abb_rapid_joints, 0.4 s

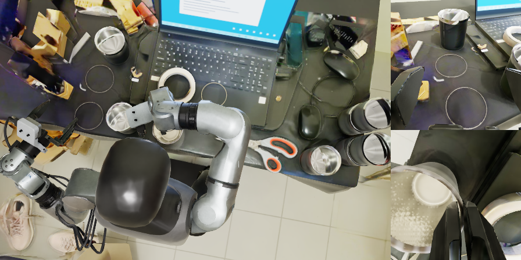R joints -119 -26 86 -11 49 60 53, 210 32 83, -7 6 -100, 88 47 -3, 3. L joints 12 18 78 -41 -23 51 -82, 153 285 135, 90 -33 -28, -33 -94 4, 82. Camera 90 -81 1007, 11 2 -99, 22 -98 0
T_ROB_R: MoveAbsJ [-118.7,-25.7,86.1,-11.2,48.9,60.0,52.6], vmax, fine, tool0;
T_ROB_R: g_MoveTo 2.6;
T_ROB_L: MoveAbsJ [12.3,18.3,78.4,-41.1,-23.3,50.5,-81.9], vmax, fine, tool0;
T_ROB_L: g_MoveTo 81.8;

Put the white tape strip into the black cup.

T_ROB_R: MoveAbsJ [-118.3,-25.8,86.7,-11.1,48.2,59.5,52.2], vmax, fine, tool0;
T_ROB_R: g_MoveTo 24.3;
